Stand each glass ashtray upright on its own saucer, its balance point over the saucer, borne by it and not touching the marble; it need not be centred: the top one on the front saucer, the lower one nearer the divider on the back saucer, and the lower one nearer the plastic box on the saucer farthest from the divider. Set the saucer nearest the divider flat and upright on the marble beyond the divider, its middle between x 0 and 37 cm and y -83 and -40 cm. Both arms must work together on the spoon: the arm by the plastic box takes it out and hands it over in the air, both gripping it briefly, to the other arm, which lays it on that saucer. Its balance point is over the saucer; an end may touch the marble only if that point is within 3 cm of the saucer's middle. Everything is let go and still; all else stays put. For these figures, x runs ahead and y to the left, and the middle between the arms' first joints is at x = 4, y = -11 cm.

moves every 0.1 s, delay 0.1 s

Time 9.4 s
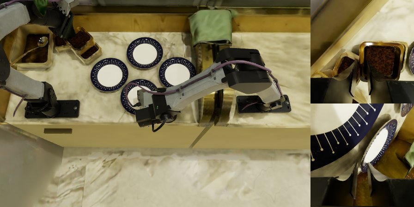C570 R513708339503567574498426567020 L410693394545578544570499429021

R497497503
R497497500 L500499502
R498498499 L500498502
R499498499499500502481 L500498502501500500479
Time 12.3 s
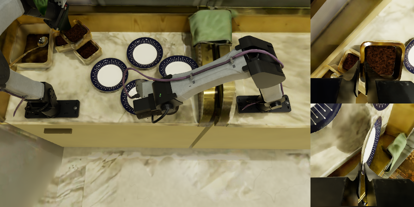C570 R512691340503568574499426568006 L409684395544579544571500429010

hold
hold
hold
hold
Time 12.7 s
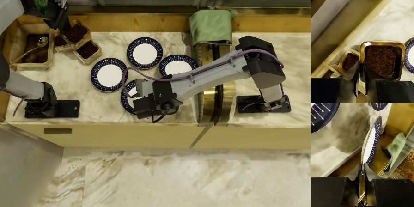C570 R512691340502567574499426567006 L409684395544579544571500429010

R499490504 L508501496500503499491
R499479508 L514501491500505499491
R499466514 L519501487500507499491
R501458519 L521502483500508499491
R503456521501498497495 L520505480499508499491
R512460523501499495495 L520509477497508499491
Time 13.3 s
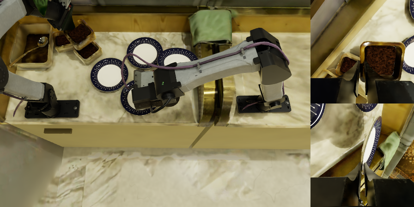C570 R511681344500568574505427568006 L415682393547577543565502424010

R518464524501500493495 L520511477497508500491
R523467526501501493495 L521511476497508500491
R516477519500500494495 L514510481497505500491
R522486518500503495495 L513509482497505500491
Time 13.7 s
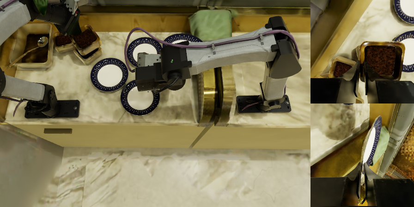C570 R516669351503567574506426567006 L421682388551577538558502418010

R528492519500506495495 L514509482497505500491
R536495523500509495495 L519510478497507500491
R530499518500507495495 L513510482496504500491
R531503516500507495495 L512509483497504501491
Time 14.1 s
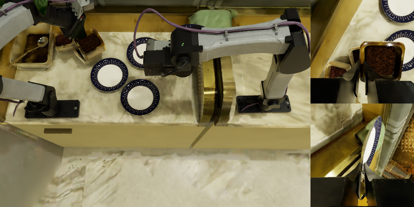C570 R524664357509567573510426566006 L427682383555577534551502414010

R533507515499508496495 L512510483497504501491
R540509519499510497495 L516510480497505501491
R542508520499512498495 L515511480497505501491
R541509518499512499495 L514510481498505502491
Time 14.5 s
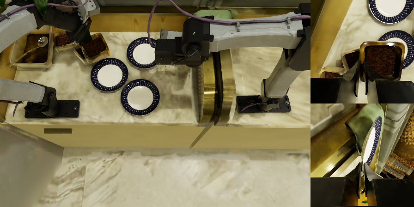C570 R536663362518567572515426565006 L433682379558576529545501411010

R539510517499512499495 L513510482498505502491
R526511511499508499495 L507510488498502502491
R526512510500510500495 L507510488499502503491
R529514510500512500495 L510511487499503503491
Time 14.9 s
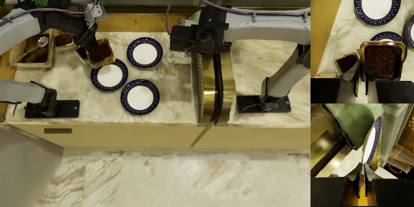C570 R549663367527567569522426563006 L438683374560576524538500407010

R532515511500513500495 L512511486499504503491
R535514511501516500495 L513510486500504503491
R535515509501518500495 L514510487500504503491
R529515508501516499495 L511510489501502503491
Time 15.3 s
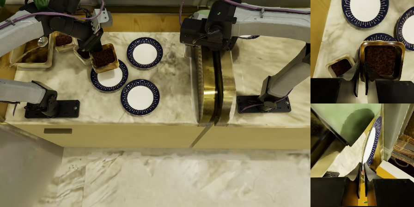C570 R561665370537566565531425559006 L444683369561577518530498404010

R533515506501516498495 L512509490501503502491
R537515505501517498495 L514509491502503502491
R534514504501516498495 L513508494502502501491
R535515504501517498495 L516508493503503501491
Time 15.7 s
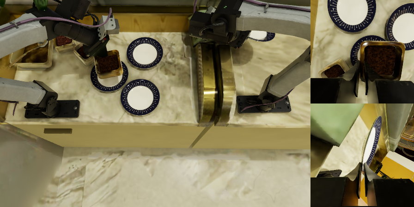C570 R572668372550565557541424551006 L449684363562578512522497402010

R536516504501517498495 L518509493503504501491
R531515503500514498495 L516509495503503502491
R532516503501515499495 L519510493502504502491
R532517504501517499495 L522511493502504502491
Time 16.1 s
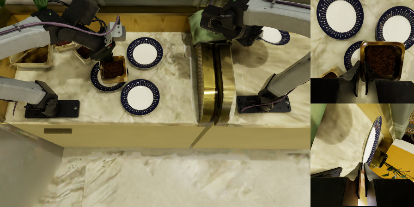C570 R584670372560564548548423542006 L455683357563577507513498401010

R525516503501513498495 L518510497502503502491
R526517502501514498495 L522508497503504501491
R528520502501515498495 L527505496504505500491
R537524501501518498495 L535504491504508499491
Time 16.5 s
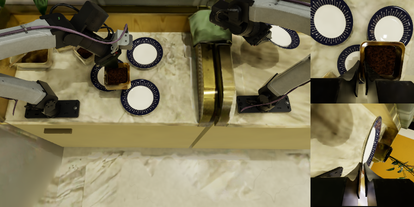C570 R594673373568563538554422532006 L460686351562579500505496400010

R540526500501518497495 L539503490504509498491
R526521500500511498495 L530501499504504498491
R524522501500510498495 L531502499505504498491
R527525500500510497495 L534503495505506498491
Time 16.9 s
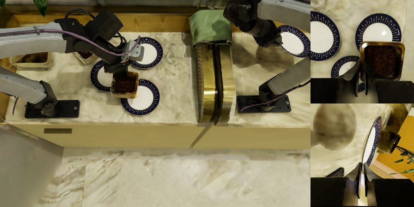C570 R605678371576561524558421519006 L468687344561579492492496400010

R524523499499509496495 L531503497505505498491
R526526497498509496495 L526509500504503498491
R527529498498510496495 L521514504504501498491
R525528497497509496495 L518514506504500498491
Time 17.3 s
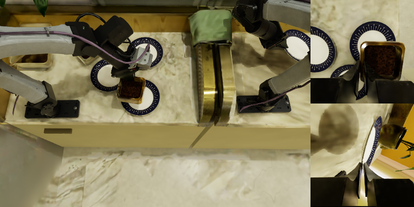C570 R614683370579559516559419509006 L474688340560579487484496401010

R524531497496510495495 L516516506504499498491
R523533498497510496495 L513517506504499498491
R522532497497510496495 L510518506503498499491
R517532497497506497495 L507522505503498500491
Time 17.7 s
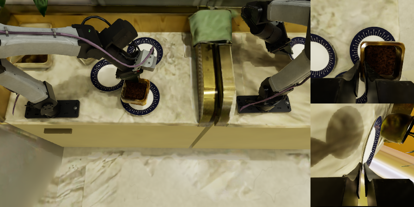C570 R622690368582557503557418500006 L478689339562577487482498402010

R511529500497502498495 L503524505502498501491
R508527500497500498495 L502523505502497501491
R506525499496499499495 L502521506503497501491
R504523499496498499495 L503520506503497501491
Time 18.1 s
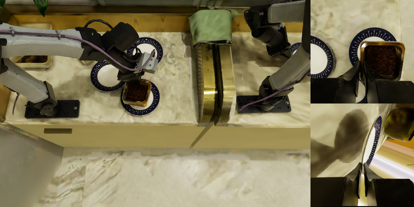C570 R625696367583556499556417496006 L479693339562577486481498402010

R504522498495498499495 L503519506503498501491
R504521497495498499495 L502519506502497501491
R504520496495499498495 L500519506502497501491
R503517496494499498495 L500518506502497501491
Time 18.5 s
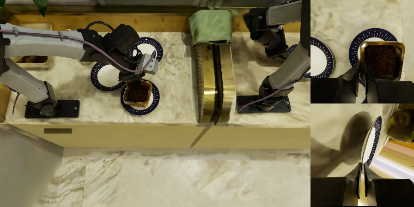C570 R625700368583556500556417496006 L479694339562577487481498402010

R503515496494499498495 L500518506502497502491
R503515495495499499495 L501517506502497502491
R503514495495499499495 L500517506502497502491
R503514494495499499495 L500517506503497501491
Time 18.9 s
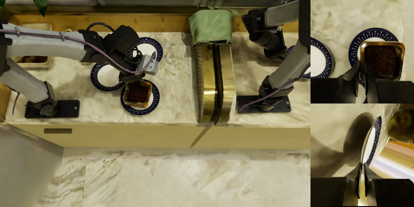C570 R625702368583556500556417496006 L479695339562577486481498402010

R503513493494499499495 L500516506503497501491
R503511493494499499495 L500516505502497501491
R503511493494499499495 L500514505502497502491
R503510493494499499495 L500514505502497502491
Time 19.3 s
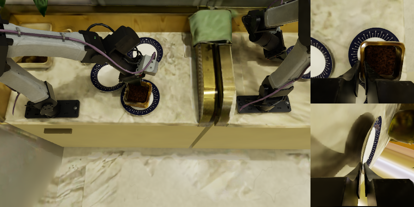C570 R625703368583556501556417495006 L480696339563577487481498402010

R503510493494499499495 L499514505502498502491
R503508494494499499495 L500514505502498502491
R502505497497499499495 L499513505502498501491
R500503499 L500508504
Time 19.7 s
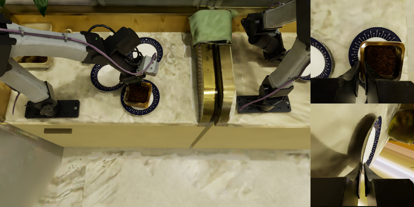C570 R626705367584554499554416500006 L479698340562578487482498402010

R499503499 L501502503
R499502500 L502499502
R499502500 L501499501
R499502500
